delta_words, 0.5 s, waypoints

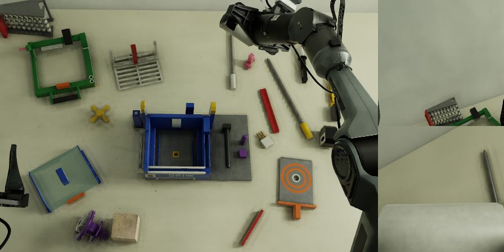R 143 683 549, -40 73 55, 82 55 -14, 90. L -292 546 205, 1 -11 99, 93 38 3, 95. Camera 849, 3 91 42, 100 -4 0

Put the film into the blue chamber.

R left 40 up 16 near 56 tipnear 7 cw 1 tipleft 9 close 41 L right 16 up 29 away 10 tipaway 5 cw 3 tipleft 11 close 1
